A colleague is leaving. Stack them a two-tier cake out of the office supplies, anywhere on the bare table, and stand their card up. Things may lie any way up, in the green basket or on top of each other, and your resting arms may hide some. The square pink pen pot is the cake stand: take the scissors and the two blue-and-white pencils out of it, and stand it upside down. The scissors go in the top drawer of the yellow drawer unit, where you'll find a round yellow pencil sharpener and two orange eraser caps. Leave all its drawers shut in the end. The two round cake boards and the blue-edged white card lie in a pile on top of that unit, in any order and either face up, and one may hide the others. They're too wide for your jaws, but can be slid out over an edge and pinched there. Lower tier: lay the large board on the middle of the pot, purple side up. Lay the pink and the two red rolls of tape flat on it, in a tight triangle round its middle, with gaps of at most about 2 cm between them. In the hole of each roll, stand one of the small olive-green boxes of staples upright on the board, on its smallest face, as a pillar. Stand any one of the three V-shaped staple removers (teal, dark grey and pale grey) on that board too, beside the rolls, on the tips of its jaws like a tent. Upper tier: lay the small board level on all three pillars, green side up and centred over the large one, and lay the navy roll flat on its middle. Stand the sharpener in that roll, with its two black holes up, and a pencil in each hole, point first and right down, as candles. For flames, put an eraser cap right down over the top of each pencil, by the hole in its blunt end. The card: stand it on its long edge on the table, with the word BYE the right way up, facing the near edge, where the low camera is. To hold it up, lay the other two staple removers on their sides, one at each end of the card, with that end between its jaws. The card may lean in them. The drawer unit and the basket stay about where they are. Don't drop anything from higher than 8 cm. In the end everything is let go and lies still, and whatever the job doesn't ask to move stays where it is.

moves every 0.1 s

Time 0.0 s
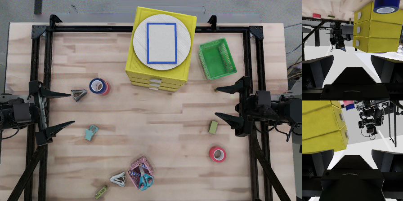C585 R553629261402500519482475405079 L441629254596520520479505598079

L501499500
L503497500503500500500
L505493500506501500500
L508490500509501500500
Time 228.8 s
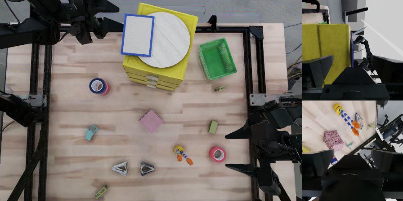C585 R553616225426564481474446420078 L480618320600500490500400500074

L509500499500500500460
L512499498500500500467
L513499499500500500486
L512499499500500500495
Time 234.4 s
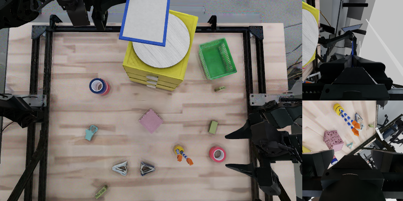C585 R553616225426564481474446420078 L496583307599509486512404525003

L528534434468503521498
L523539424467502525498
L515543417468500528498
L505546415471499530498
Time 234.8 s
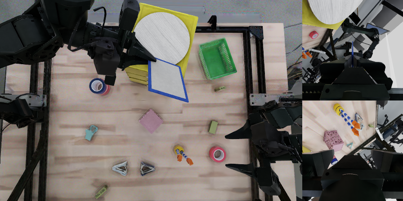C585 R553616225426564481474446420078 L504596281592530476538428558003

L493545415476498531498
L483544421481496531498
L475540431486495529498
L471535442490495526498
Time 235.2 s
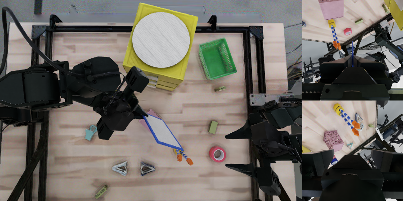C585 R553616225426564481474446420078 L497615246573561468557472577003

L472528455494496522498
L477520468497497516498
L485512482499498509498
L494505494500499504498
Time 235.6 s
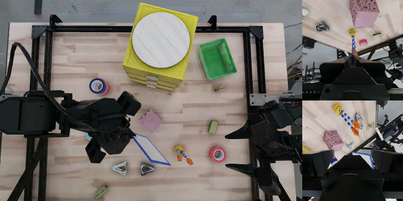C585 R553616225426564481474446420078 L489621234561573468558486580003

hold
hold
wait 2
L500501497499499501498
L500505492498497505498
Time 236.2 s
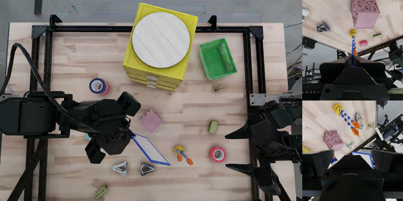C585 R553616225426564481474446420078 L489622233560574468558488581003

L500510485496495510498
L499515478495493515498
L498519472496491519498
L495522467497489522498
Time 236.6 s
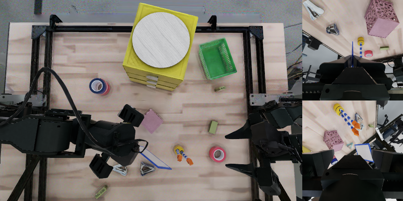C585 R553616225426564481474446420078 L489628224546583469550504586003

L492524464499486524498
L489525463501485524498
L485525462503484522498
L482525465506484521498
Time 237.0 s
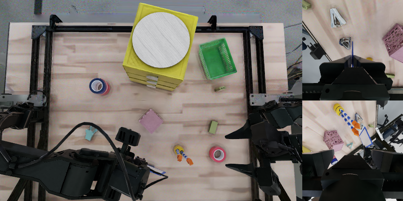C585 R553616225426564481474446420078 L484638209522595479528514595003

L481524468508485519498
L481520472510486515498
L482518476510487512498
L484514480509490509498
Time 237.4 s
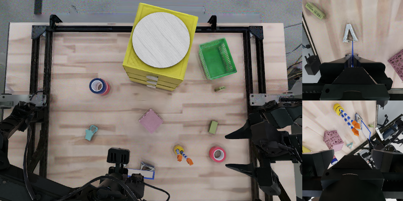C585 R553616225426564481474446420078 L477646198505600495508505600003

L487511486507492507498
L492506493505496504498
L497503498502498501498
hold
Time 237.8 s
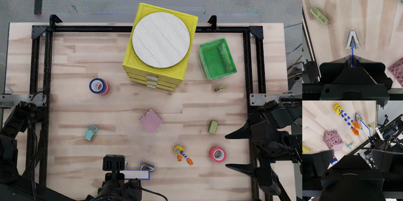C585 R553616225426564481474446420078 L474649195500600500502500600003

hold
hold
hold
L500503500
L499506499500501501498
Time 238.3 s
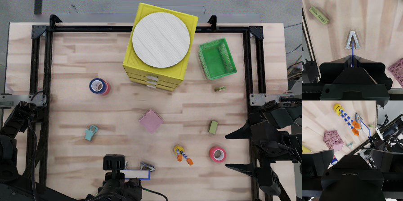C585 R553616225426564481474446420078 L474649195500600500502500600003

L499508500
L499508500
L499508500
L500506499
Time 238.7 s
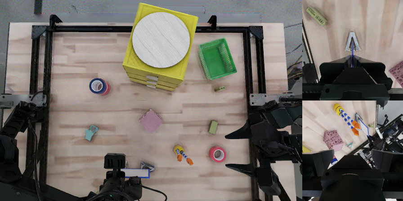C585 R553616225426564481474446420078 L474652195500600501503499600003

L500505500
L500505500
L500505500
L500505500
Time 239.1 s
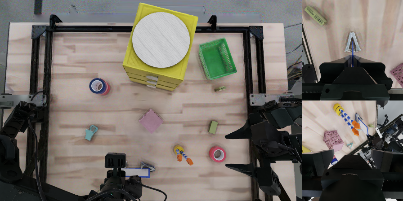C585 R553616225426564481474446420078 L474654195500600501503499600003

L499505500
L500504500
L501503500
L500503500
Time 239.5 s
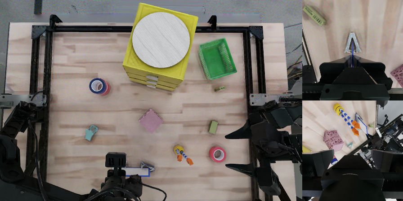C585 R553616225426564481474446420078 L474655195500600501503500600003

L499504500
L500505499
L500504500
L500503500
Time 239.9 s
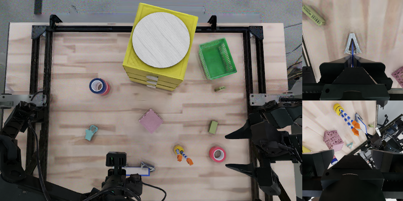C585 R553616225426564481474446420078 L474657195500600501503499600003

L500503499
L500504500
L500503500
hold
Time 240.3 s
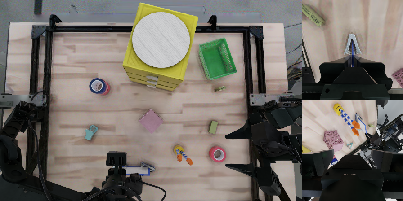C585 R553616225426564481474446420078 L474658195500600501503499600003

hold
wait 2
L500501499500500500517
L500501500500500500517
L500501500500500500514
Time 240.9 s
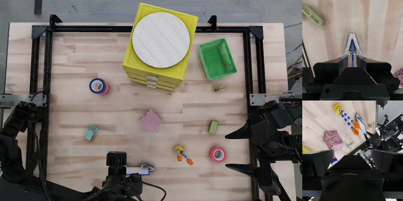C585 R553616225426564481474446420078 L474658195500600500503500600018

hold
hold
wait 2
L500494500
L500487500
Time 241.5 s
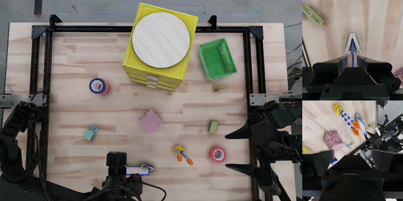C585 R553616225426564481474446420078 L474657195500600500503500600019

L500485500
L500485500
L500490499
L500489500500500500540
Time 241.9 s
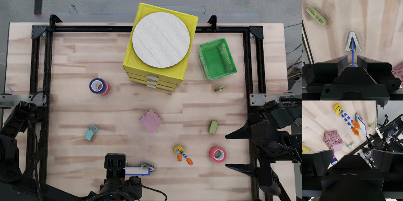C585 R553616225426564481474446420078 L474652195500600500503500600024

L500488501500500500540
L500485500500500500540
L500487500500500500529
L500493500500500499517
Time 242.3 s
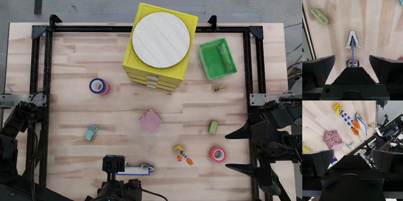C585 R553616225426564481474446420078 L474647195500600500503500600075

L500499500500500500507
hold
hold
hold
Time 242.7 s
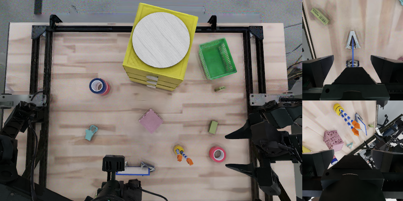C585 R553616225426564481474446420078 L474647195500600500503500600078

hold
R498499501
R494500505499504498500
R487498512497508497500
R481498519495512496500
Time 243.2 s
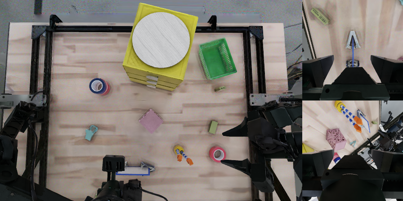C585 R549615229426566486466445424078 L474647195500600500503500600078

R476497527493516495500
R472498534491518494500
R470498542490521494500
R470501550489523494500
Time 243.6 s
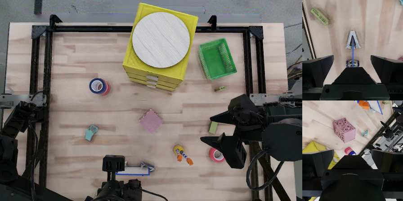C585 R538615243430571497443441443078 L474647195500600500503500600078

R471501556488524495500
R474503563487525496500
R479503567487525497500
R485505570487524497500
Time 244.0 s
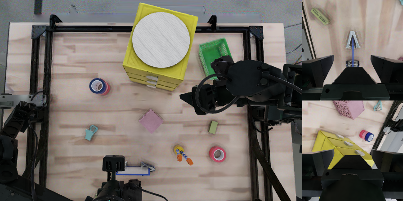C585 R528617268435576508425438477078 L474647195500600500503500600078

R491506569487523498500
R497507565488521500500
R502507559490519501500
R505506550492515501500
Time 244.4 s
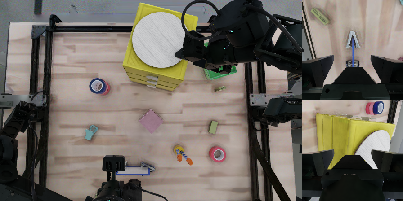C585 R527620293439578514422438509078 L474647195500600500503500600078

R504504537494511501500
R503502522496507500500
R501501508498502500500
hold
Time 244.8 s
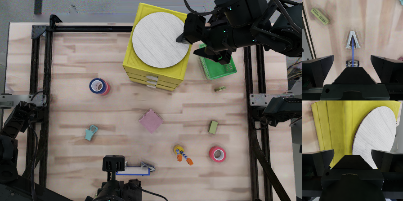C585 R528621301440579516424438519078 L474647195500600500503500600078

hold
hold
hold
R497504500
R495509502
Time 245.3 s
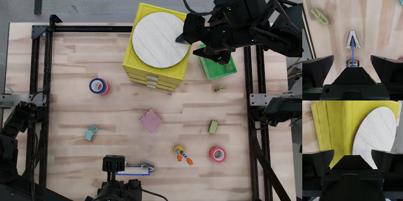C585 R527622301440579515424438519078 L474647195500600500503500600078

R497510501
R498508501
R499506500
R500506500
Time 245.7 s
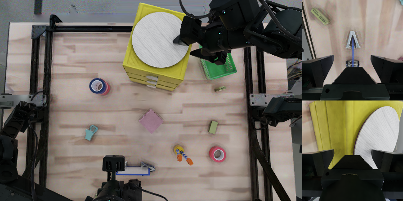C585 R526624302439578516424437518078 L474647195500600500503500600078

R500505500
R501504500
R505504498
R509504497
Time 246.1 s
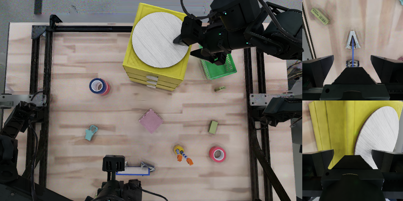C585 R526624302438577516425436518079 L474647195500600500503500600078

R511505496
R512504497
R512504497
R512505496
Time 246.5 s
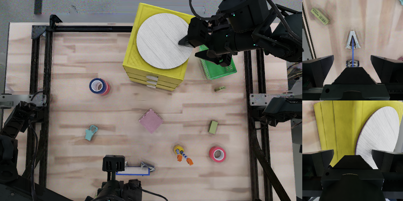C585 R530624300438577516425436518080 L474647195500600500503500600078

R512504496
R512504497
R512504497
R510504497
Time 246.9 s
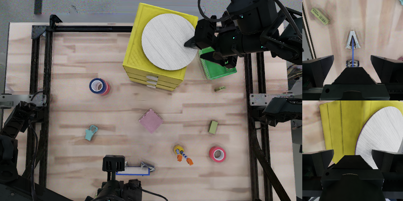C585 R535625299438577516425437518080 L474647195500600500503500600078

R507504498
R503502500
R502503499
R501503499
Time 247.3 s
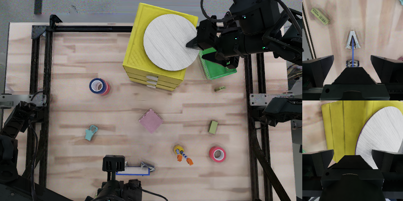C585 R536625299439577515425437518080 L474647195500600500503500600078

R501497499
R501492499
R501488500
R501488500
